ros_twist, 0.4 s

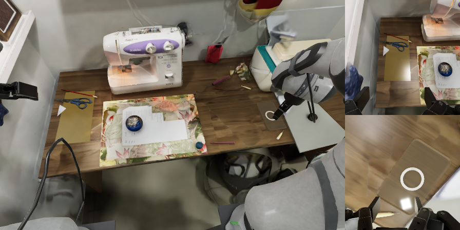R 414 -564 78, 2 0 -100, 57 -82 1, 61. L 352 354 392, 48 -2 -88, -2 -100 1, 88. Camera -18 6 817, 54 -9 -84, -13 -99 3

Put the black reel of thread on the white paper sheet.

right_twist: {linear: {x: -0.010, y: -0.144, z: -0.002}, angular: {x: -0.01, y: 0.01, z: 0.11}}
right_gripper: {position: 0.060}
left_twist: {linear: {x: 0.000, y: 0.000, z: 0.000}, angular: {x: 0.00, y: 0.00, z: 0.00}}
left_gripper: {position: 0.088}
